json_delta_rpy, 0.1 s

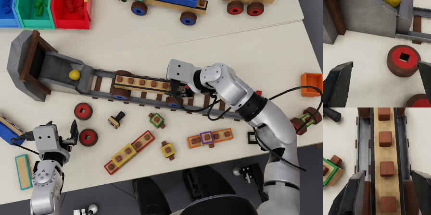R 368 0 94, 23 67 -71, 94 -33 -1, 43. L 314 301 83, 87 -11 -48, -12 -99 1, 59. Camera 138 62 822, 23 -4 -97, -17 -98 0

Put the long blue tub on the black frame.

{"right": {"grip": 0.53}, "left": {"position": {"x": -3.0, "y": 7.3, "z": -1.1}, "rotation": {"roll": -0.5, "pitch": 1.1, "yaw": 3.5}, "grip": 0.71}}
